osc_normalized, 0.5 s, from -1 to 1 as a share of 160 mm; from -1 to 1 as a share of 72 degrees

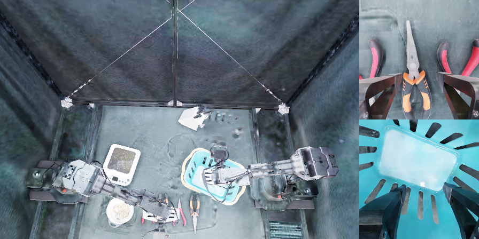R 14 -194 105, 17 -1 -99, -1 -100 1, 52. L -132 42 21, 2 5 -100, 0 100 5, 51. Camera -241 -26 1255, 43 0 -90, 3 -100 1

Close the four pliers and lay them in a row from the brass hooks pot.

[0.000, 0.000, 0.000, 0.000, 0.000, 0.000, -1.00, 0.386, 0.432, 0.330, -0.003, -0.002, -0.001, -1.00]
